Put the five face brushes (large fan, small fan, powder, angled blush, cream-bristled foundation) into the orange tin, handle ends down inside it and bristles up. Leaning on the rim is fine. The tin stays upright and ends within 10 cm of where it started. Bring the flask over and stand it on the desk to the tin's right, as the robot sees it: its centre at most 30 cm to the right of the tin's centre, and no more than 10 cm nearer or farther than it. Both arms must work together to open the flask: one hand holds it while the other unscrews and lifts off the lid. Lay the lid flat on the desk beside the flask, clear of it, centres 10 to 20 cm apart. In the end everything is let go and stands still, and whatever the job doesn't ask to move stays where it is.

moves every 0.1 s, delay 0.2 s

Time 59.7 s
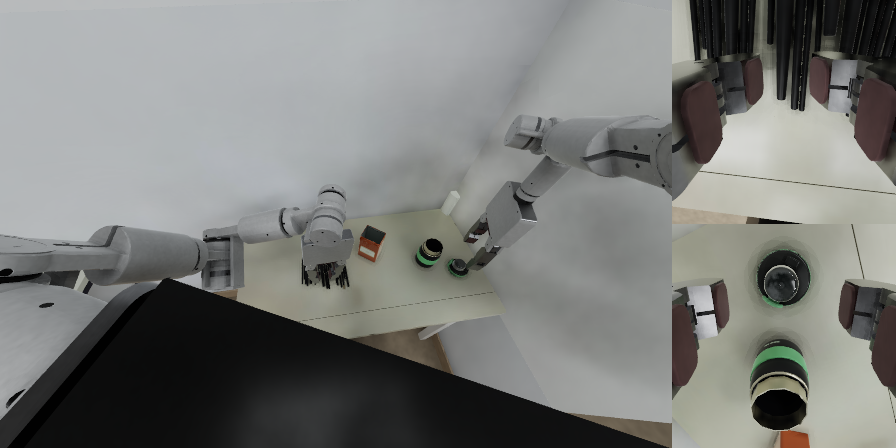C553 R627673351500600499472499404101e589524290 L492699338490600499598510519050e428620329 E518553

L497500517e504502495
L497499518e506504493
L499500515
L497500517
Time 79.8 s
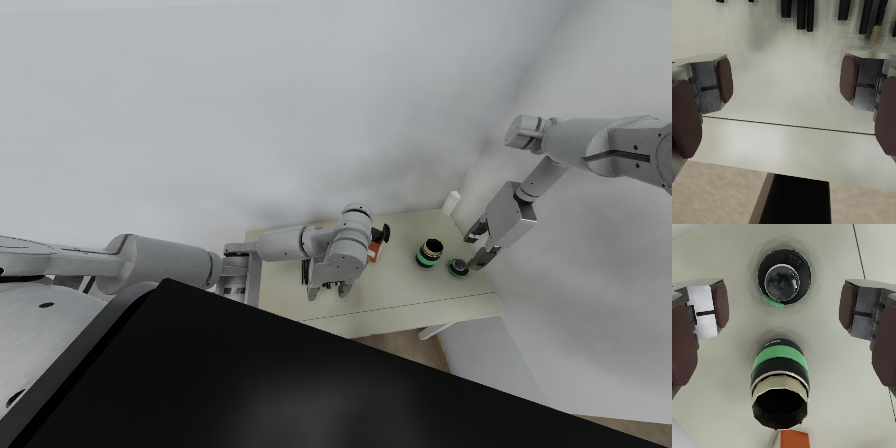C553 R627673351500600499472499404101e589524290 L496695320481598497597519514100e443623319 E518553

L503511501e504507487
L501509500e505509484
L501506497
L500503499
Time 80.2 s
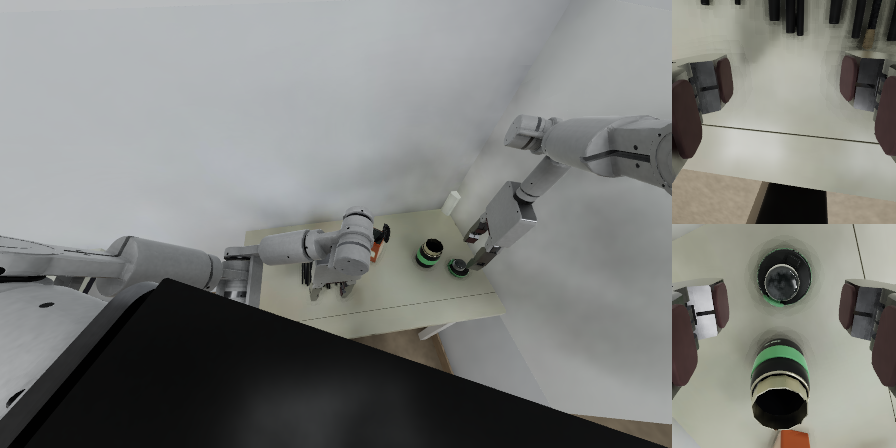C553 R627673351500600499472499404101e589524290 L497699321482598498597518514100e443624317 E518553

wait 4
L500501500
hold
Le503501495
Le504501495
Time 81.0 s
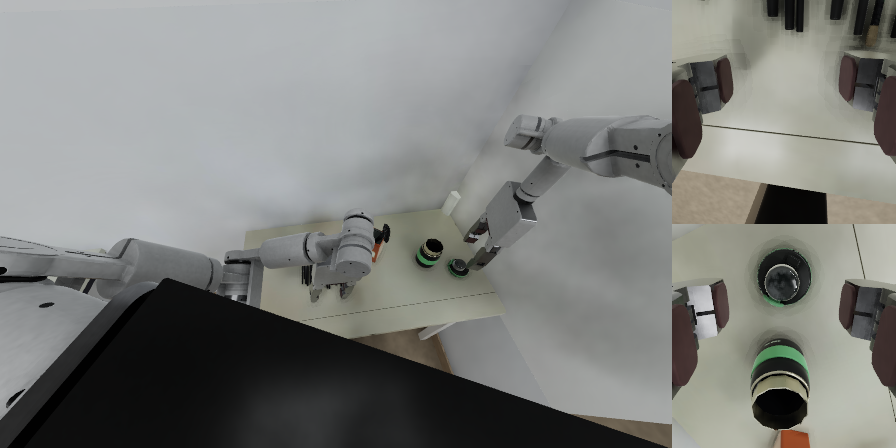C553 R627673351500600499472499404101e589524290 L497700321482598498597518514099e443625315 E518553

hold
hold
hold
L500496500499500501500
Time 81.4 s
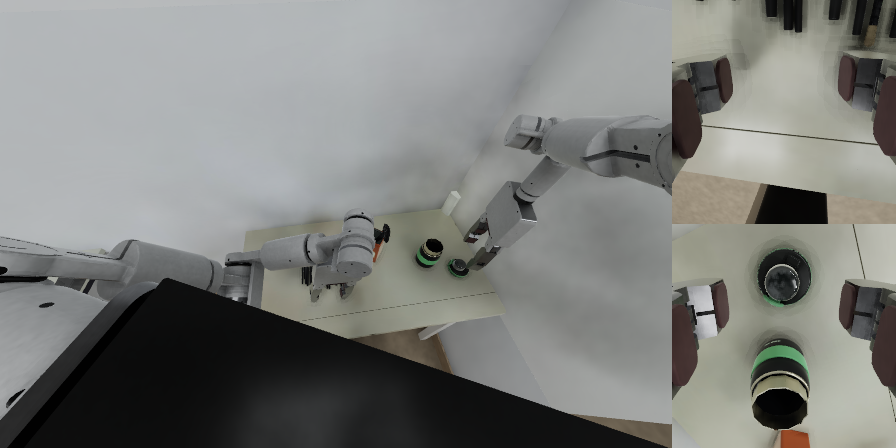C553 R627673351500600499472499404101e589524290 L498700321482598498597518514099e444626314 E518553

L500492500
L501494501
L500497501
Le502502494
Le502502494
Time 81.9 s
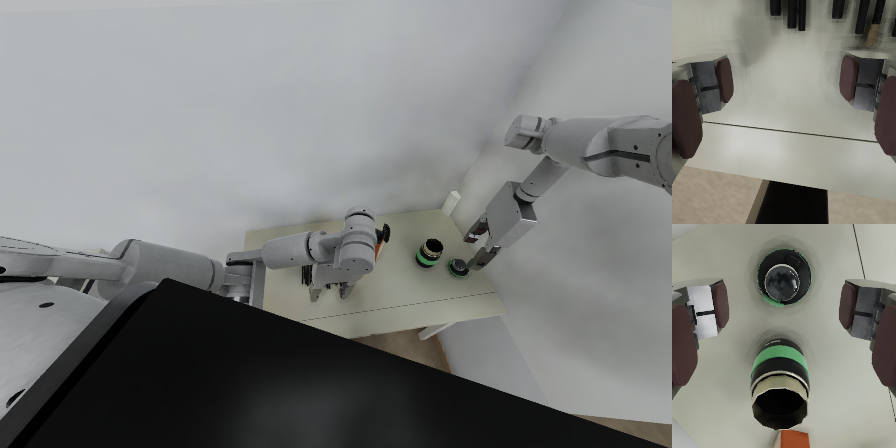C553 R627673351500600499472499404101e589524290 L497699320481598496597520514100e445625314 E518553

hold
hold
hold
hold
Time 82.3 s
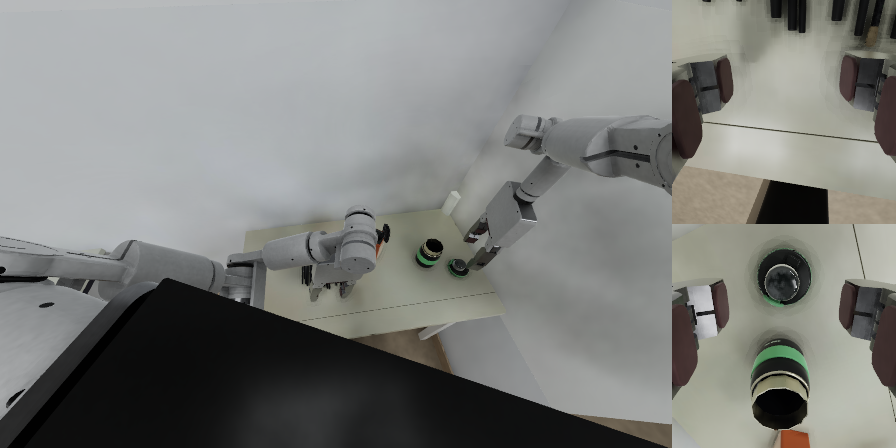C553 R627673351500600499472499404101e589524290 L497698321481598497597520514100e445626313 E518553

L499500503
L499500507500499499500
L498500513
L497500517
L497499519
L497499519e499497504
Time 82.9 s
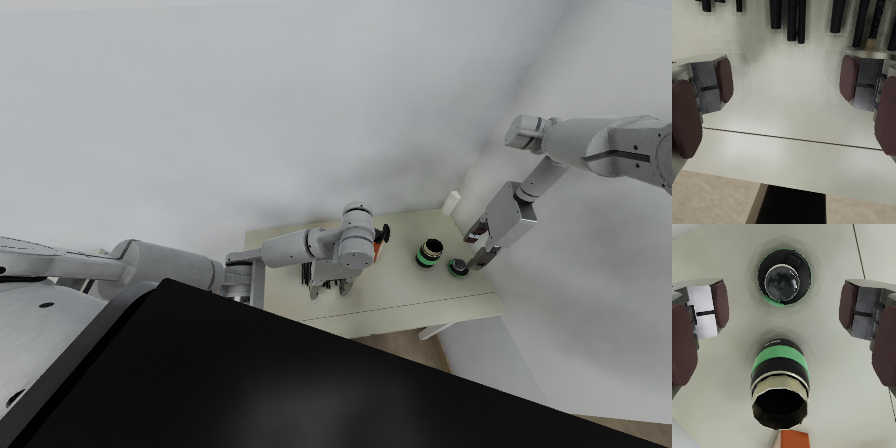C553 R627673351500600499472499404101e589524290 L497698324482598496597519515100e444625314 E518553

L497500519e500497504
L498500518
L498499518
L497499518
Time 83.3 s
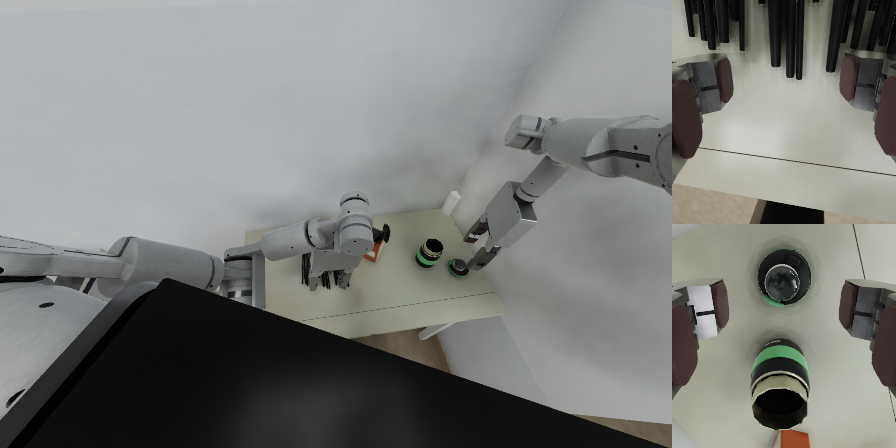C553 R627673351500600499472499404101e589524290 L496698331482598496597518515100e443624317 E518553

L497499518
L497499519
L497499519
L497500519
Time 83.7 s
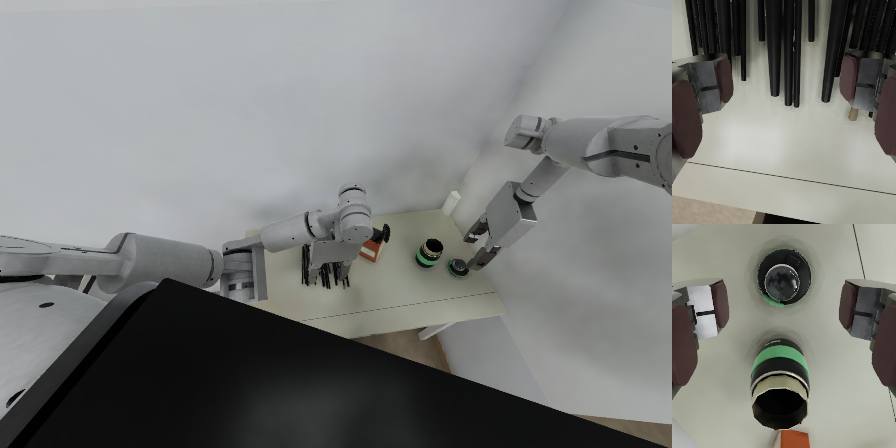C553 R627673351500600499472499404101e589524290 L495698339482598496597518515100e442622320 E518553

L497500519
L497499519
L498499515
L498499512
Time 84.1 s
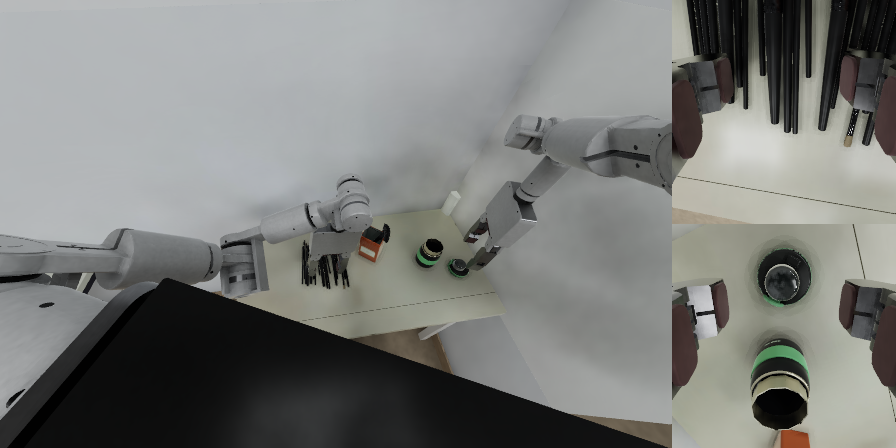C553 R627673351500600499472499404101e589524290 L494699346482598496597518515100e441619324 E518553

L499496506
L499492502
L501487503
L502483505
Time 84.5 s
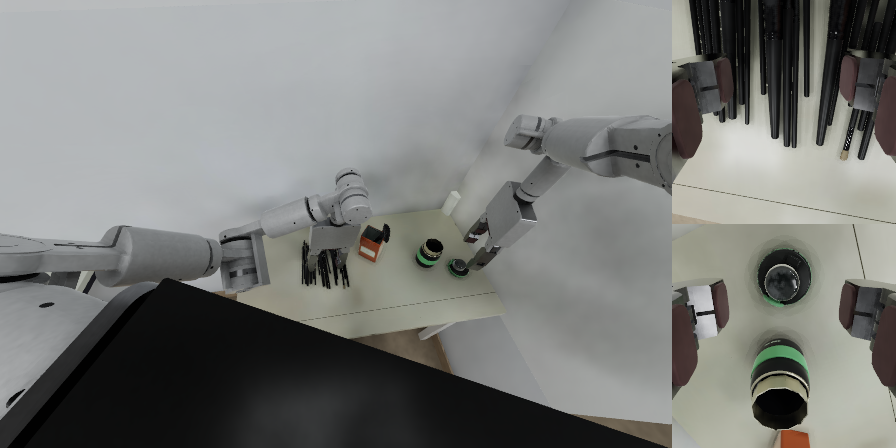C553 R627673351500600499472499404101e589524290 L493698350482598496597519515100e441617327 E518553

L505489521501500497489
L507496535502500495489e490486518
L507498547502500494488e487481522
L507500554502500494484
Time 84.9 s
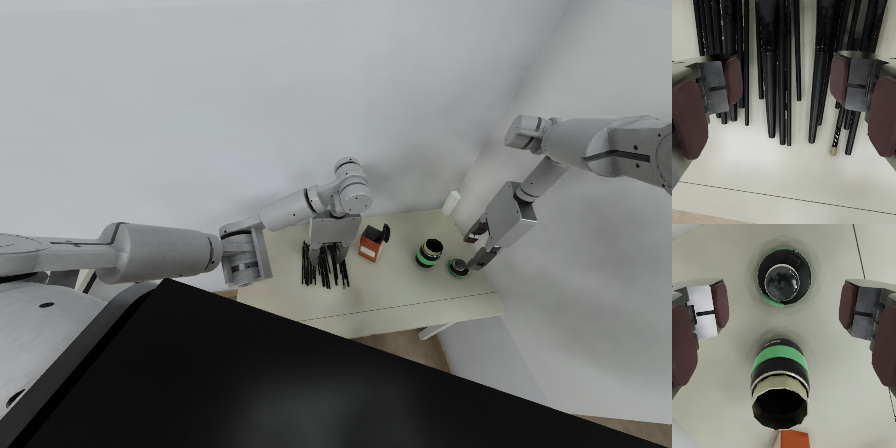C553 R627673351500600499472499404101e589524290 L495693356485599497598515515087e441613330 E518553

L507500556502499494487
L508500555501499494484
L507501550501499495489
L506502544501500495491
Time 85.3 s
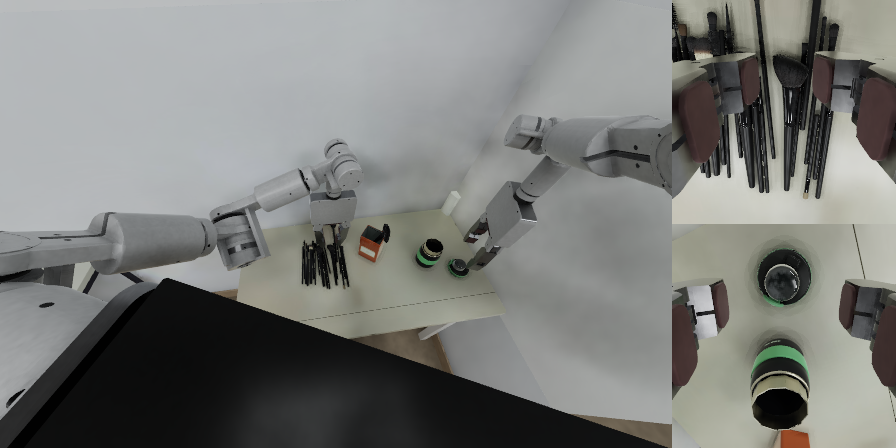C553 R627673351500600499472499404101e589524290 L498694378494600500599506515057e437606338 E518553

L503509527501500497500e496487510
L500514514e496494505
L499513506
L499509501
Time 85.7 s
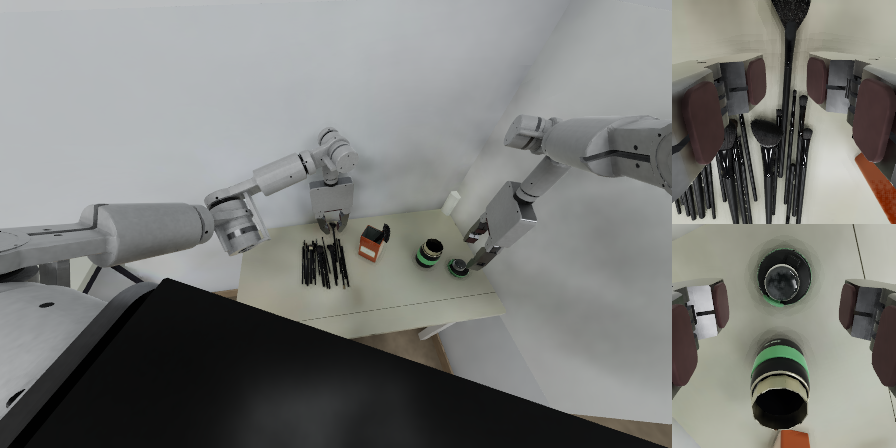C553 R627673350500600499472499404101e589524290 L501696393501600501599499515047e436599342 E518553

L499505500
hold
hold
hold
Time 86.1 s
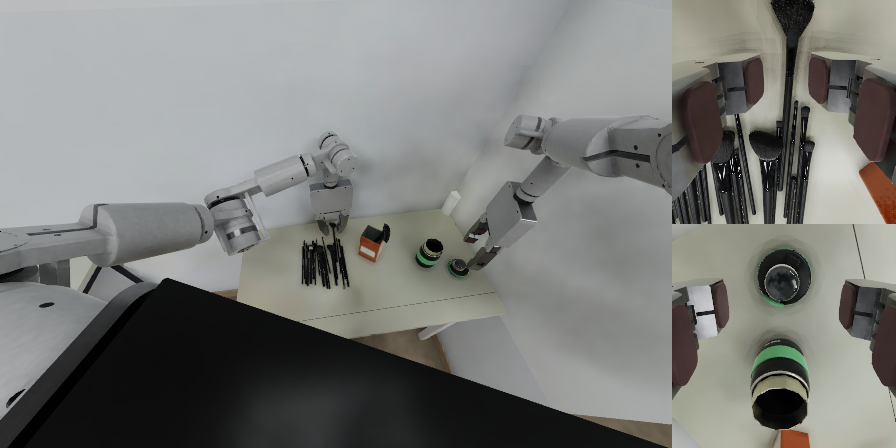C553 R627673350500600499472499404101e589524290 L500699394500600501599500516048e436599343 E518553

hold
hold
hold
hold
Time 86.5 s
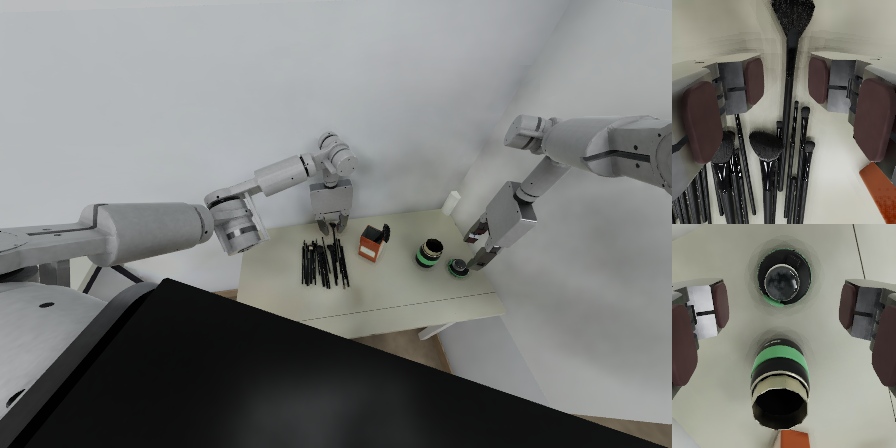C553 R627673350500600499472499404101e589524290 L500699394500600501599500516047e436599343 E518553

hold
hold
hold
hold
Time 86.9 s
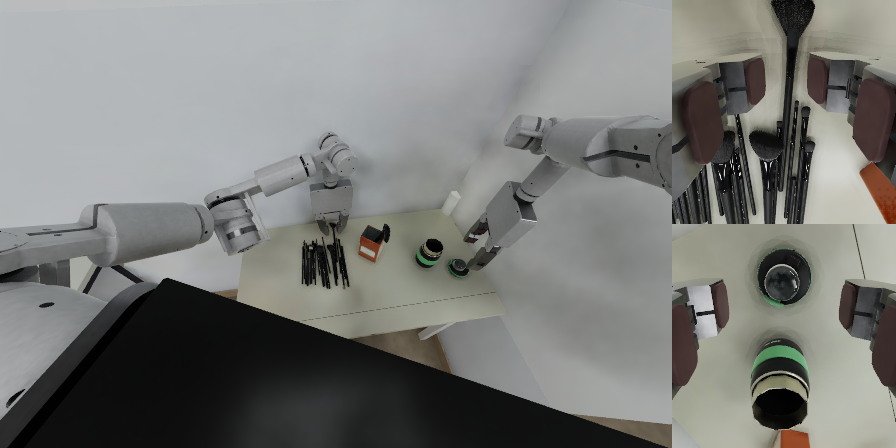C553 R627673350500600499472499404101e589524290 L500699394500600501599500516046e436599343 E518553

hold
hold
hold
hold
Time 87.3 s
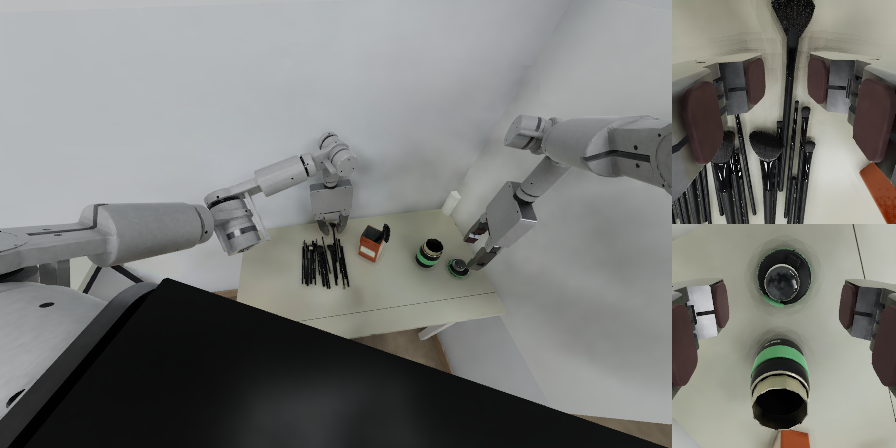C553 R627673350500600499472499404101e589524290 L500699394500600501599500516047e436599343 E518553

hold
hold
hold
hold
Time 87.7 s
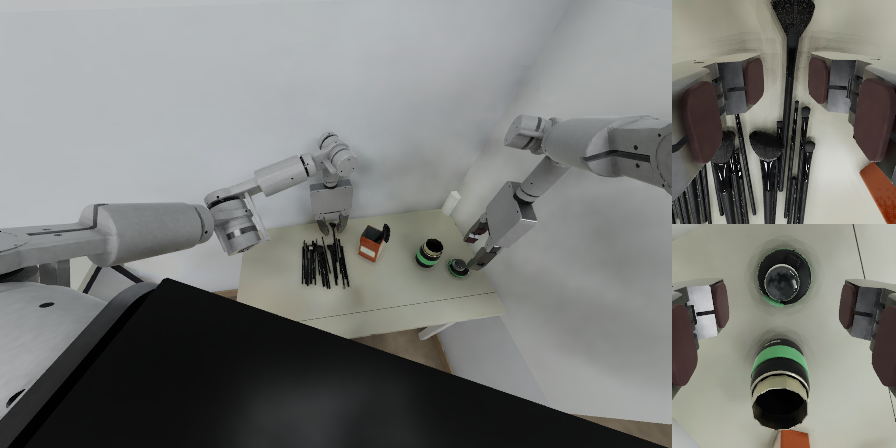C553 R627673350500600499472499404101e589524290 L500699394500600501599500516048e436599343 E518553

hold
hold
hold
hold
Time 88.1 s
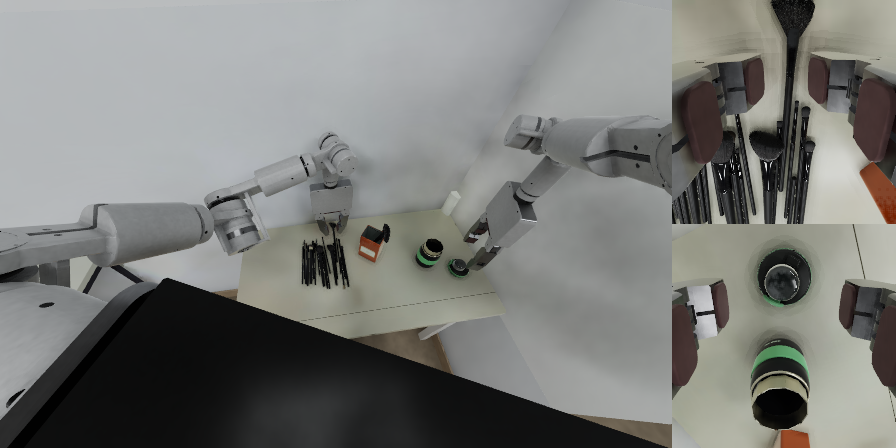C553 R627673350500600499472499404101e589524290 L500699394500600501599500516047e436599343 E518553

hold
hold
hold
hold
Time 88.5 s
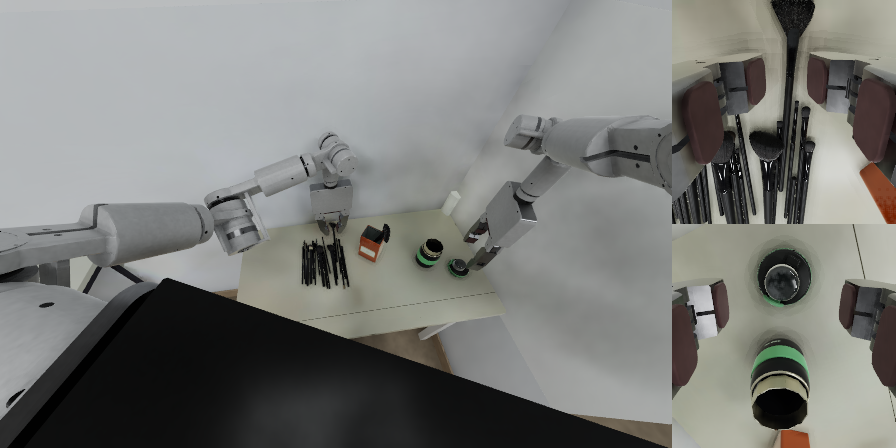C553 R627673350500600499472499404101e589524290 L500699394500600501599500516047e436599343 E518553

hold
hold
hold
hold
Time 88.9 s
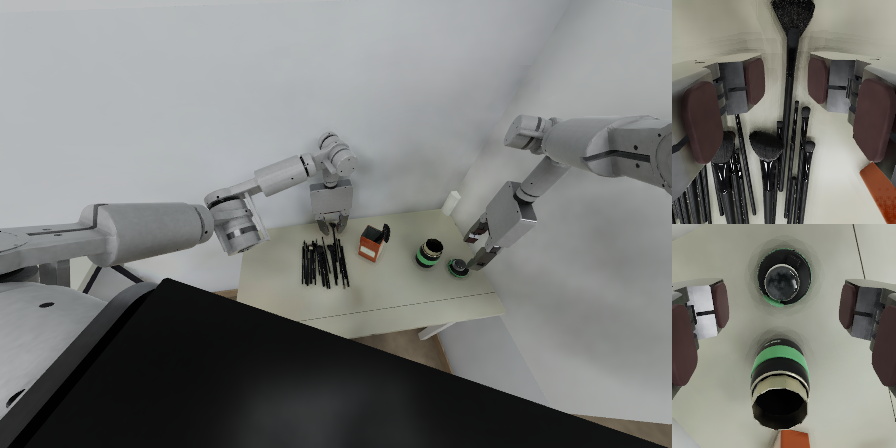C553 R627673350500600499472499404101e589524290 L500699394500600501599500516047e436599343 E518553

hold
hold
hold
hold
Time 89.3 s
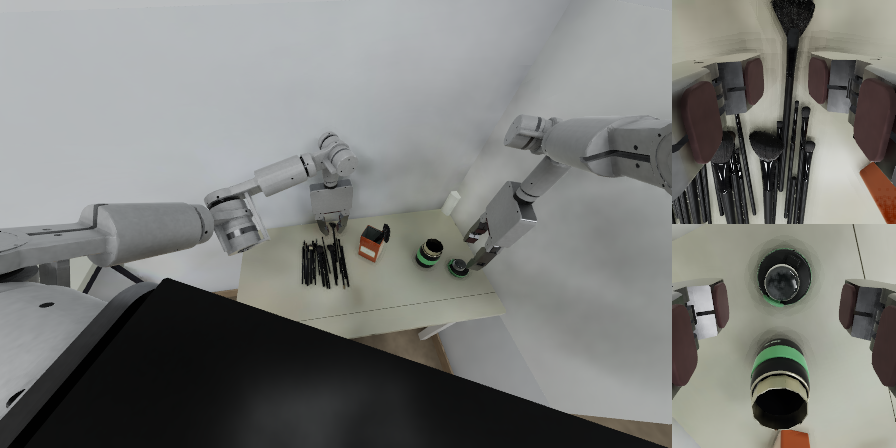C553 R627673350500600499472499404101e589524290 L500699394500600501599500516048e436599343 E518553

hold
hold
hold
hold
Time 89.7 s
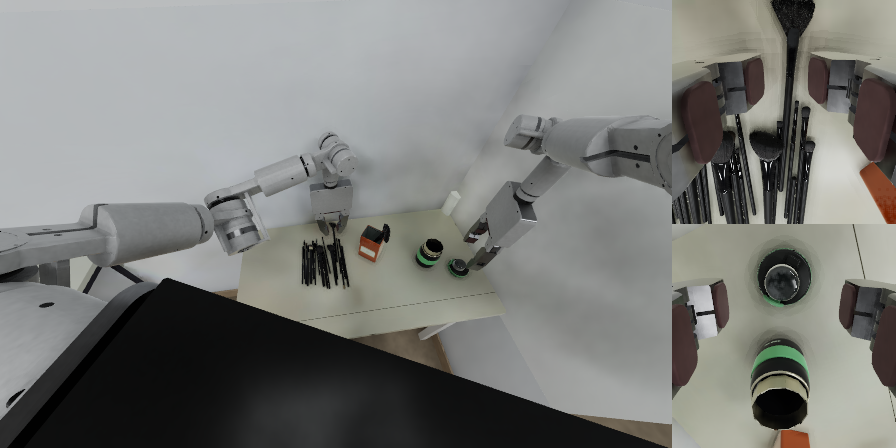C553 R627673350500600499472499404101e589524290 L500699394500600501599500516047e436599343 E518553

hold
hold
hold
hold
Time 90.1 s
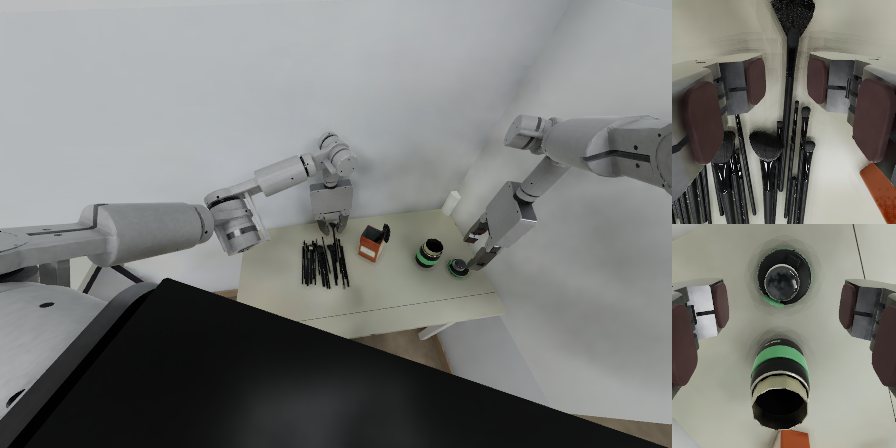C553 R627673350500600499472499404101e589524290 L500699394500600501599500516047e436599343 E518553

hold
hold
hold
hold
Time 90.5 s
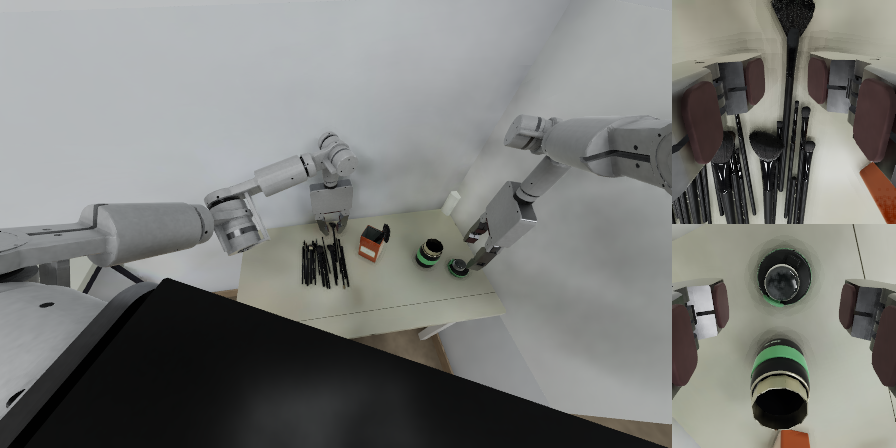C553 R627673350500600499472499404101e589524290 L500699394500600501599500516048e436599343 E518553

hold
hold
hold
hold
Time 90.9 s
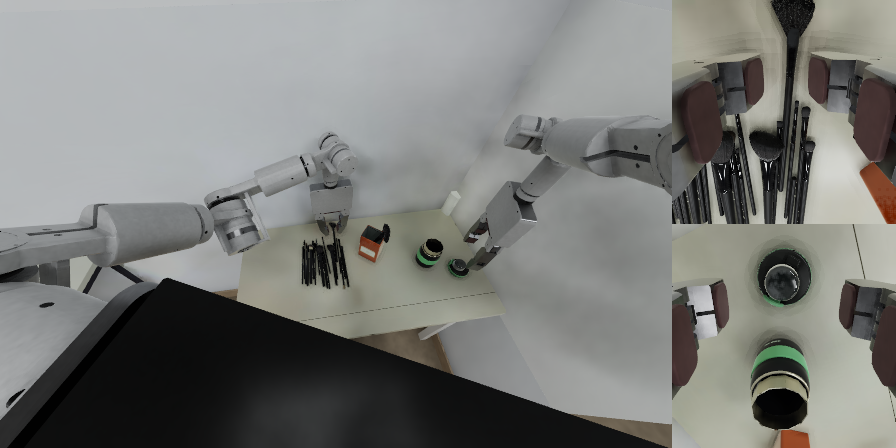C553 R627673350500600499472499404101e589524290 L500699394500600501599500516047e436599343 E518553

hold
hold
hold
hold
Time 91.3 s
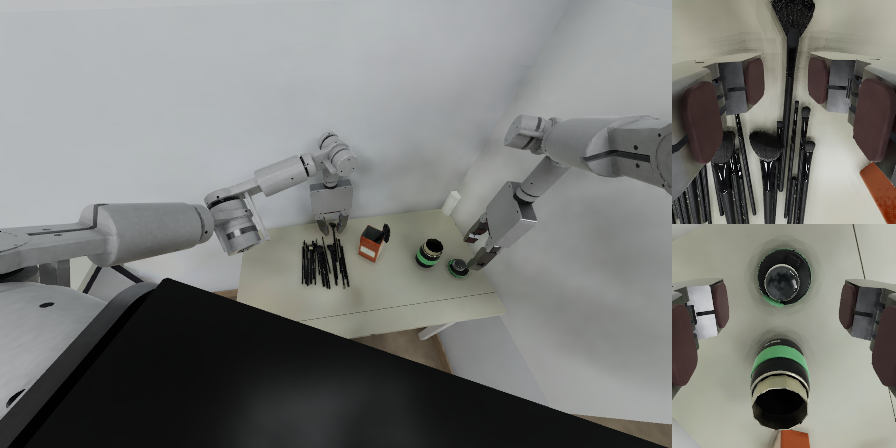C553 R627673350500600499472499404101e589524290 L500699394500600501599500516047e436599343 E518553

L502503500500503499492
L504506501500507499491
L502507500500504500495
L500507500500501501492
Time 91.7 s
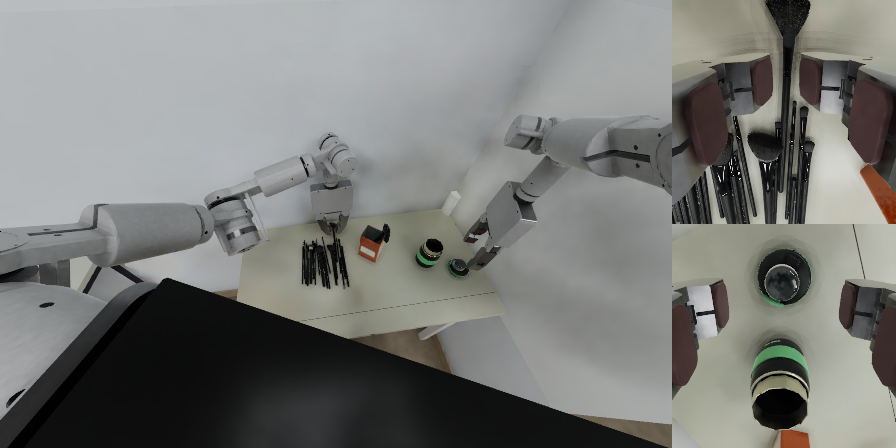C553 R627673350500600499472499404101e589524290 L501700394501600501599499512036e436599342 E518553

L500506500500500500494
L500504500
L500503500
L500502500
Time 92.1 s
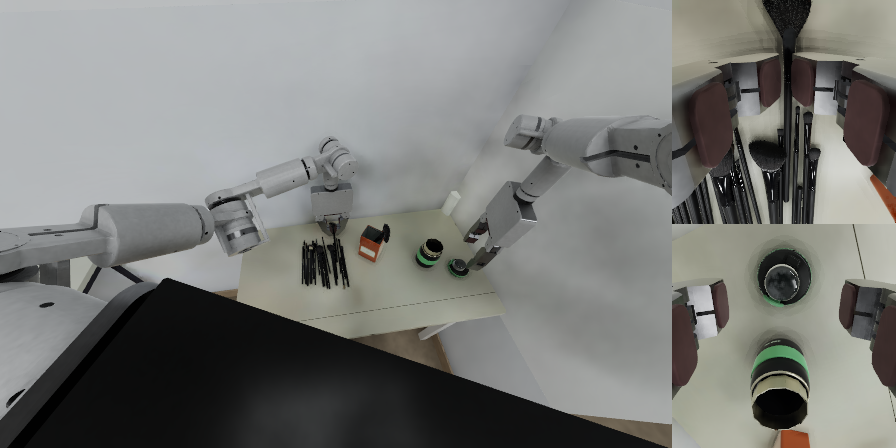C553 R627673350500600499472499404101e589524290 L501703394501600501600499510023e436599342 E518553

L500502500
hold
L500501500500500500491e497496503
L500502499500500500489e497496503
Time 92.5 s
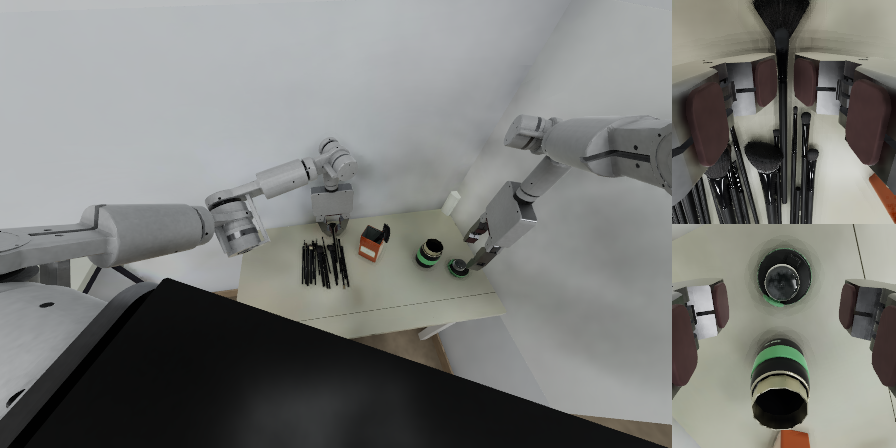C553 R627673351500600499472499404101e589524290 L501704394501600501600499510024e436599342 E518553

hold
hold
hold
hold
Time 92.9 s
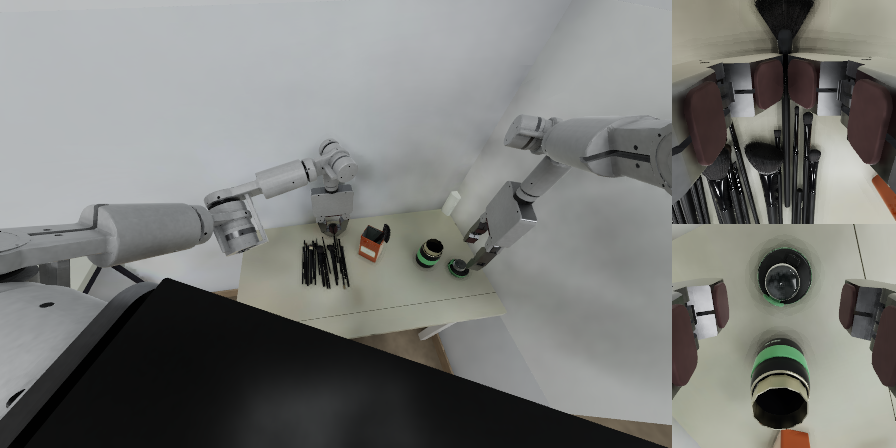C553 R627673350500600499472499404101e589524290 L501704394501600501600499509013e435599343 E518553

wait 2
L501496500
L501493500
L502486500
L502480499
L508480496
L513483492
L510489493
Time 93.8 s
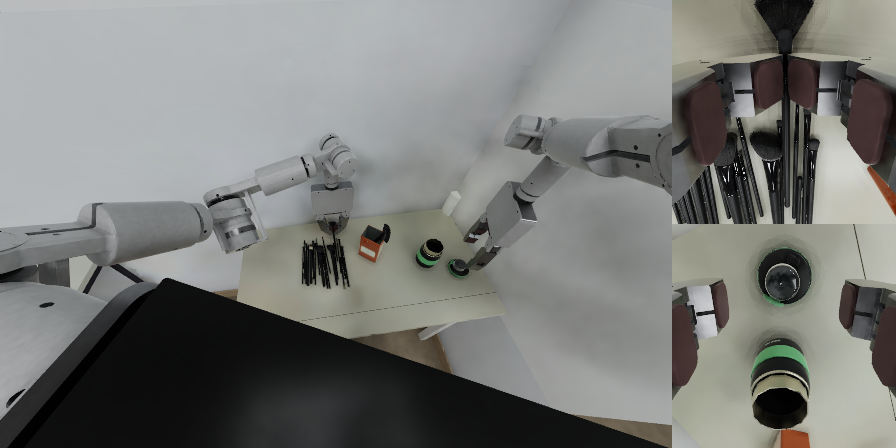C553 R627673350500600499472499404101e589524290 L501699393500600501600500510013e436597343 E518553

L508493495
L504497498
L502499500
hold
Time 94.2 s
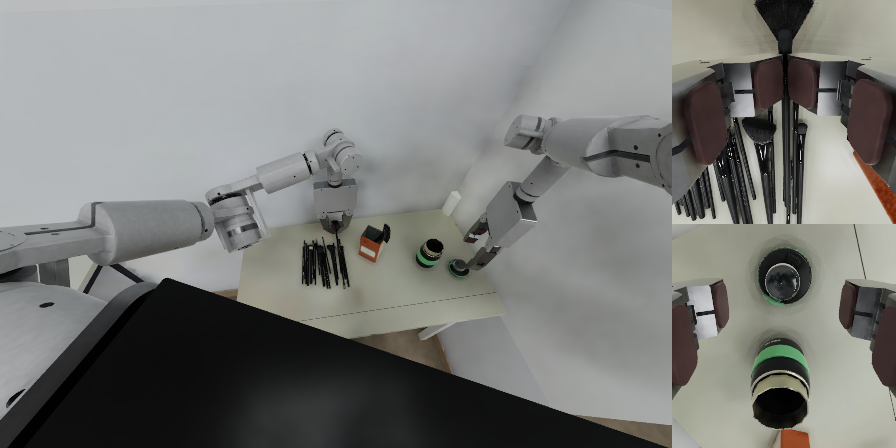C553 R627673350500600499472499404101e589524290 L504695392500600501599500510013e437596343 E518553

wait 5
L501498499500502500500
L501496499500504500500
L502493498500509500500
L504491497500513500500
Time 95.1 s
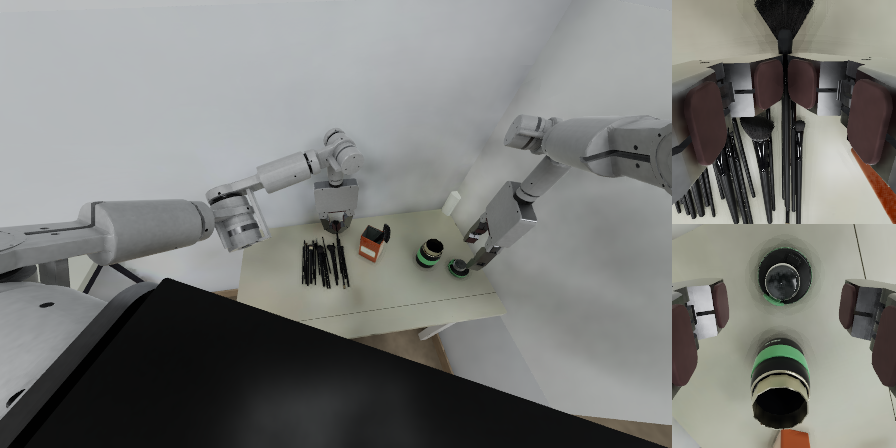C553 R627673350500600499472499404101e589524290 L505695391500600501600500508013e438595344 E518553

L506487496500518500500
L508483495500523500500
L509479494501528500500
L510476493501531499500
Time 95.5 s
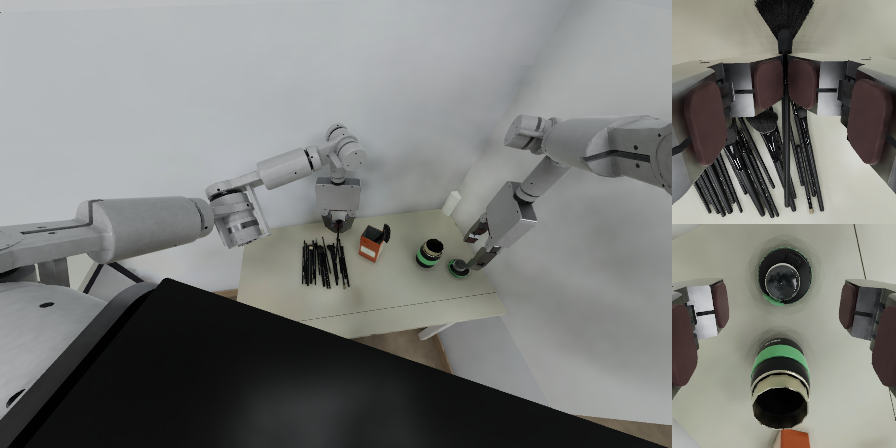C553 R627673350500600499472499404101e589524290 L507690389501600500599499484013e438593345 E518553

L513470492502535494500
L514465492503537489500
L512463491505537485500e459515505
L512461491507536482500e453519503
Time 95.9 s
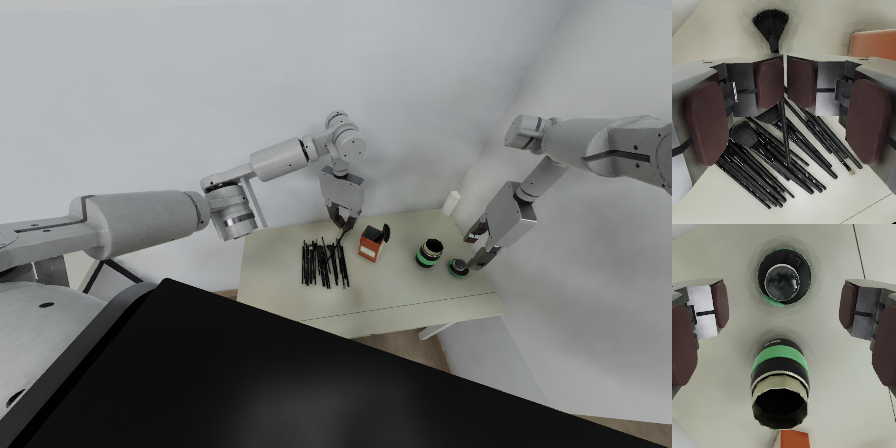C553 R627673350500600499471499404101e589524290 L513679386508600501578495438014e434590348 E518553

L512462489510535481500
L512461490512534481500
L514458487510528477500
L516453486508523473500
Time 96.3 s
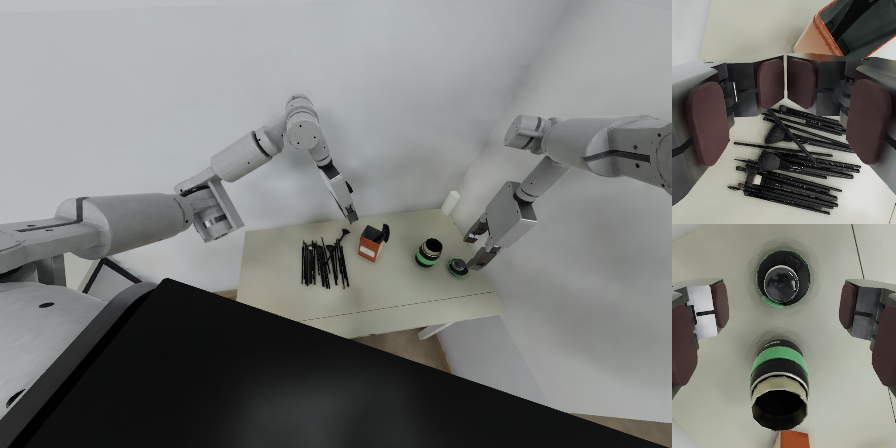C553 R627673351500600499472499404101e589524290 L519662382535594503531491405013e415596348 E518553

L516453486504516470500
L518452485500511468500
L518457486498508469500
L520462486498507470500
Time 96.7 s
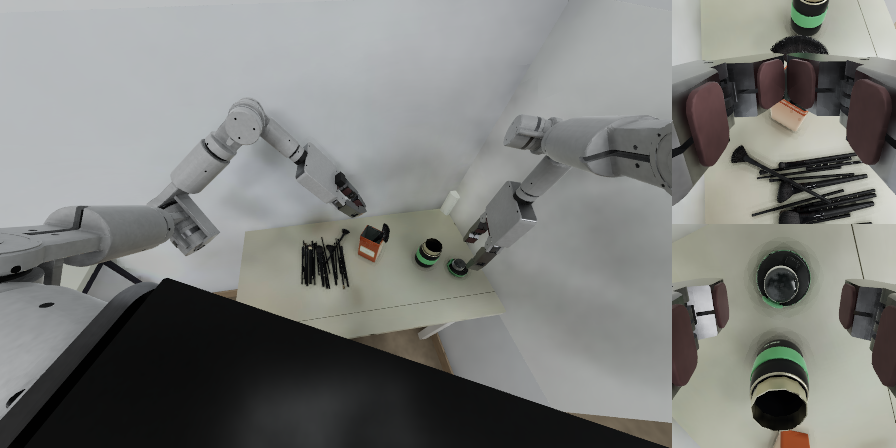C553 R627673351500600499472499404101e589524290 L528641375570571495496497400013e395606342 E518553

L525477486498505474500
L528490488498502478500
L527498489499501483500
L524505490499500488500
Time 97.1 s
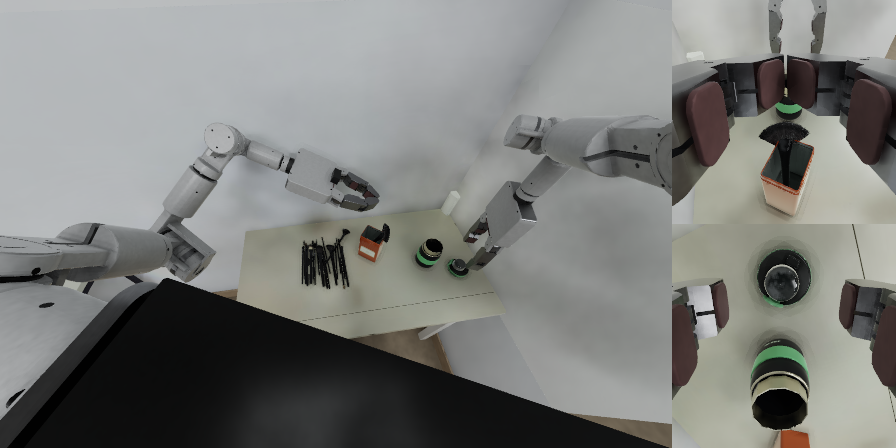C553 R627673351500600499472499404101e589524290 L538626370592536487486502401013e390621328 E518553

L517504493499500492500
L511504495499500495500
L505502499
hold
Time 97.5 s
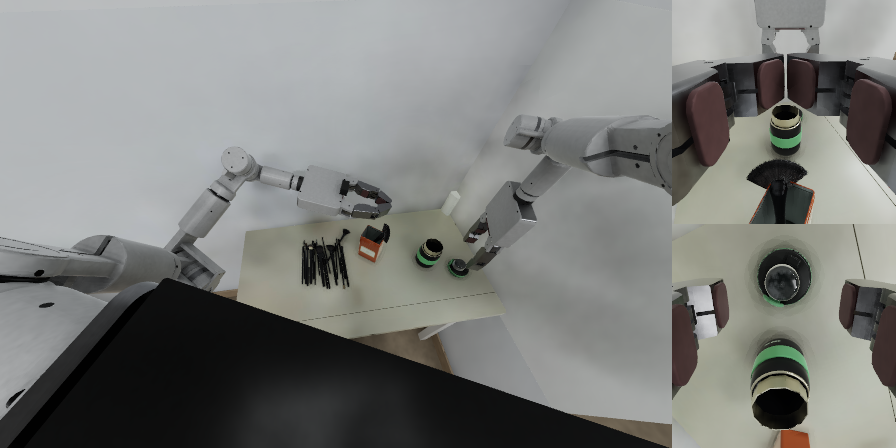C553 R627673351500600499472499404101e589524290 L547628367597520486485504401013e396629318 E518553

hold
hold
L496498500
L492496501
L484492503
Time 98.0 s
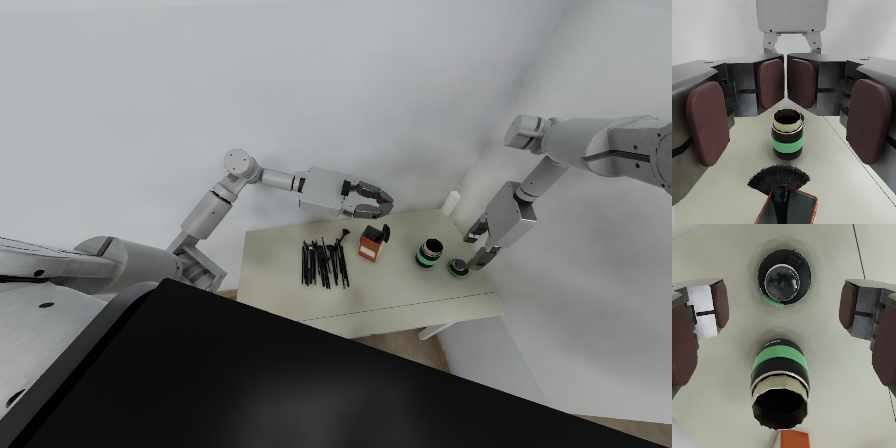C553 R627673351500600499472499404101e589524290 L548627367597519487486504401013e396630318 E518553

L476489504
L469488506498499502500
L465490508497498504500
L469506510493496513506
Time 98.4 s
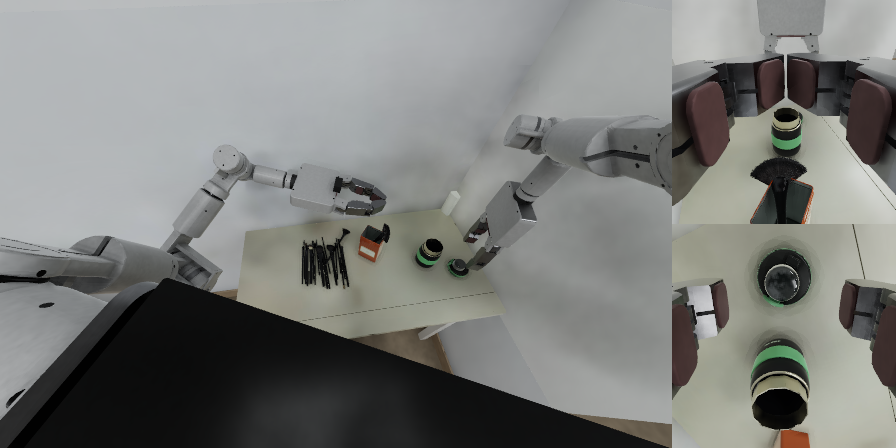C553 R627673351500600499472499404101e589524290 L540624368597519487486502401013e392628318 E518553

L474521512487495521506
L480529512486493525505
L484535514485490528506
L486537512485488528505
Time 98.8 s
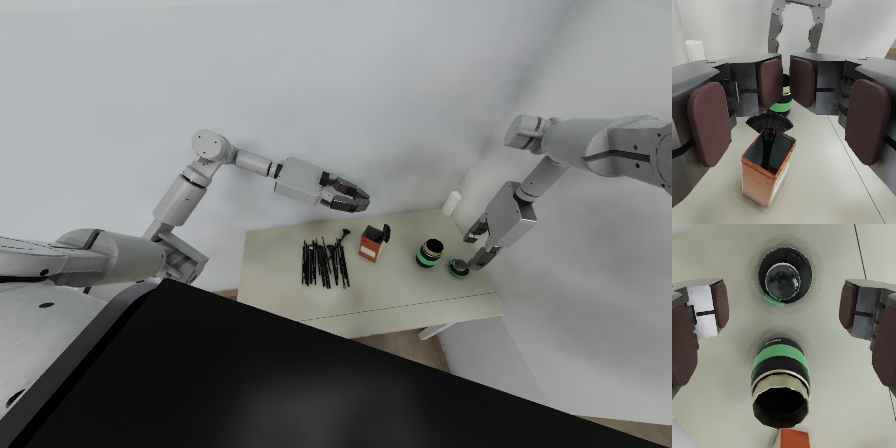C553 R627673351500600499472499404101e589524290 L528629371592538488494483402020e384621325 E518553

L486537514486486528505
L486538513488485528506
L488535512490484528508
L488536512491482528505
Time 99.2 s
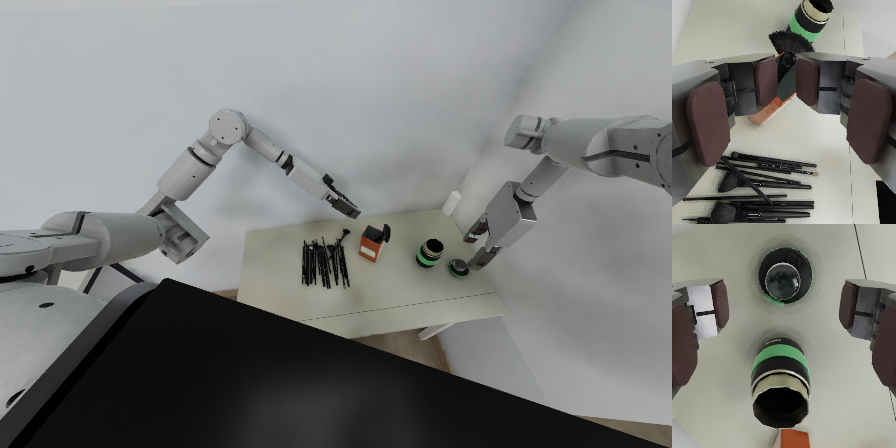C553 R627673351500600499472499404101e589524290 L520647376570571491525464410028e389607339 E518553

L489536513493480527508
L488537512495479527505
L488537511497479527508
L489538511499479525505
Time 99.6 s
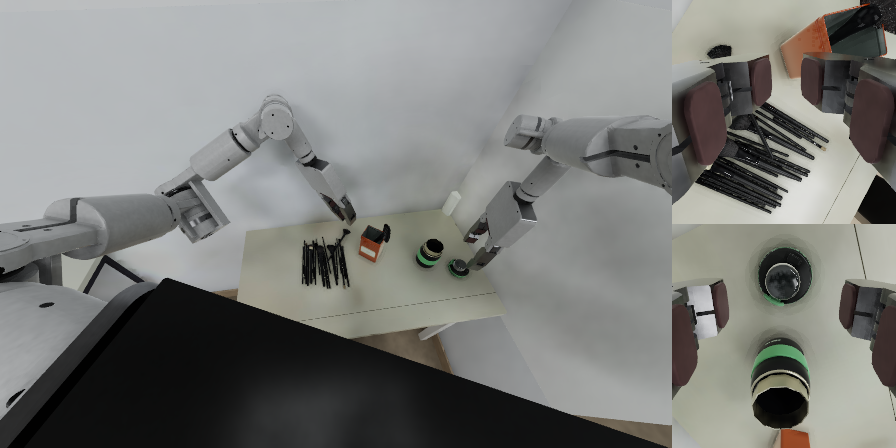C553 R627673350500600499472499404101e589524290 L514663381538592495564470429037e409595349 E518553

L491538510501480523506
L495540505501487515500e548502485
L499541501500495507500e527515484
L500538498
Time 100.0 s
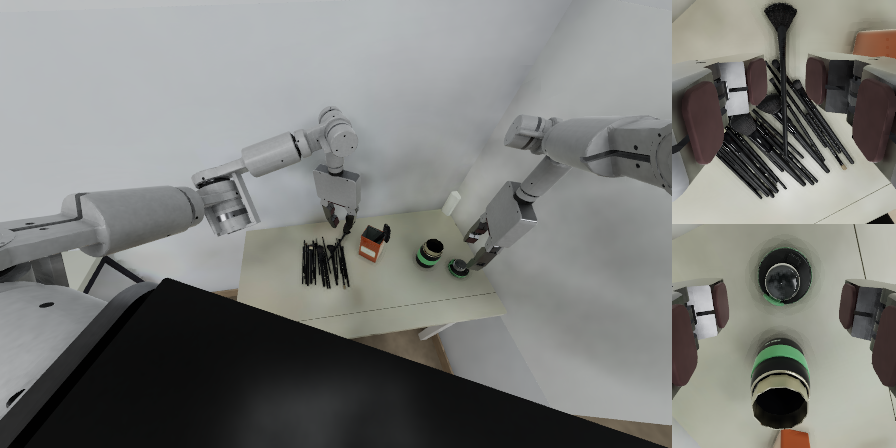C553 R627673350500600499471499404101e589524290 L510680386505600500588496453044e433588349 E518553

L499532498
L499521499
L499513499e501512493
L500506500e501509495
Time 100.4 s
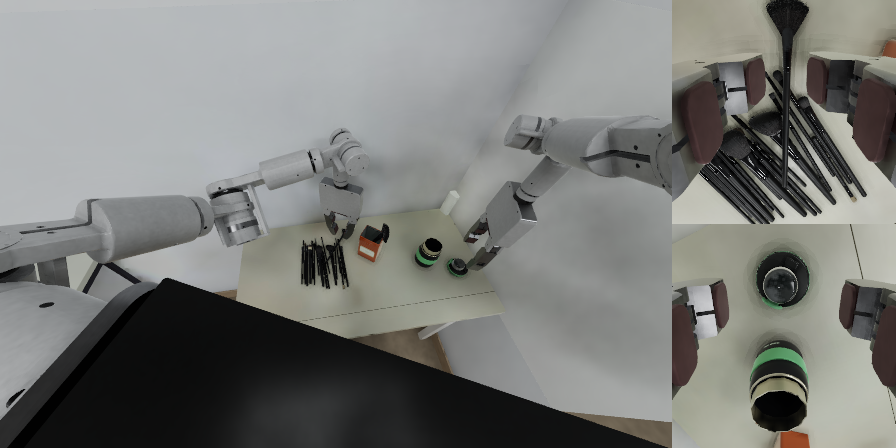C553 R627673350500600499472499404101e589524290 L509694386500600499590499456044e439593345 E518553

L501502497
hold
hold
hold
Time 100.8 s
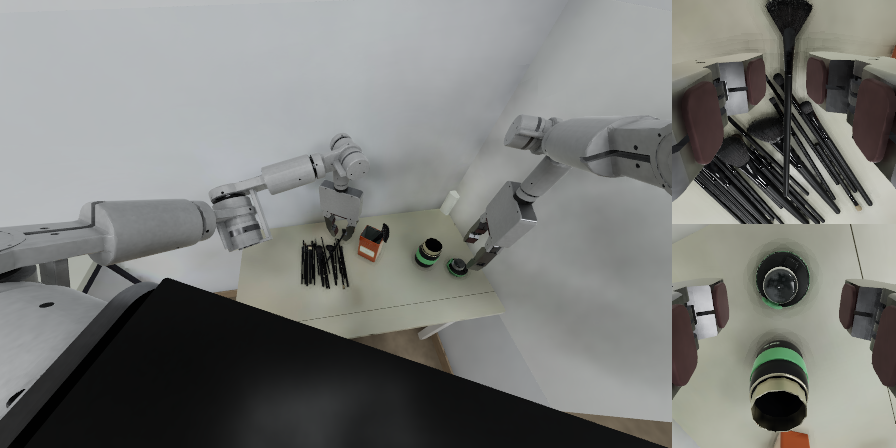C553 R627673350500600499472499404101e589524290 L509697386500600500590500456043e440595343 E518553

hold
hold
hold
hold
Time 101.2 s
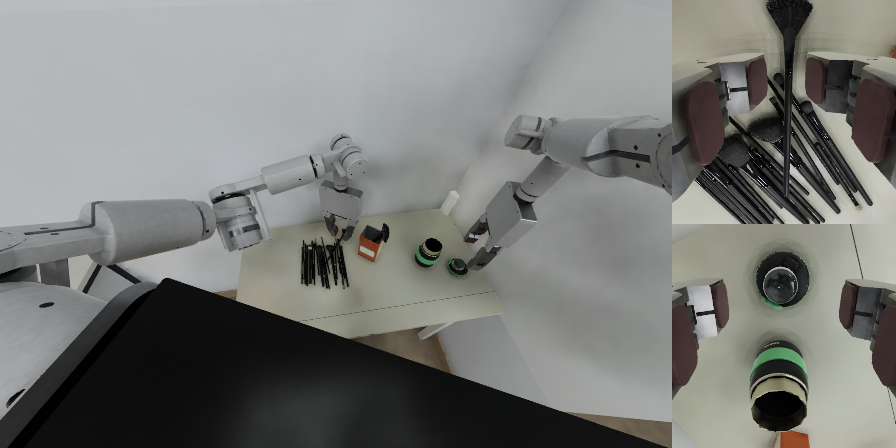C553 R627673350500600499472499404101e589524290 L509697386500600500590500456043e440595343 E518553

hold
hold
hold
hold
